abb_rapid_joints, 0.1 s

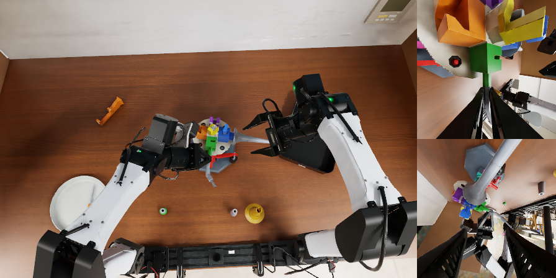R joints 5 92 80 -72 -48 74, 288 -98 228, 1 75 -66, -91 -26 -31, 64. L joints -22 81 52 -30 38 -30, 261 24 158, 12 -73 -67, -13 -68 72, 11. Camera 30 31 903, 37 -2 -93, -5 -100 0
T_ROB_R: MoveAbsJ [5.0,91.7,80.1,-72.0,-47.7,74.4], vmax, fine, tool0;
T_ROB_R: g_MoveTo 63.8;
T_ROB_L: MoveAbsJ [-22.4,80.6,52.2,-30.4,37.7,-29.7], vmax, fine, tool0;
T_ROB_L: g_MoveTo 11.4;

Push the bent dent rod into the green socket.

T_ROB_R: g_MoveTo 64.5;
T_ROB_L: MoveAbsJ [-22.0,79.0,50.7,-30.4,39.4,-30.4], vmax, fine, tool0;
T_ROB_L: g_MoveTo 0.0;
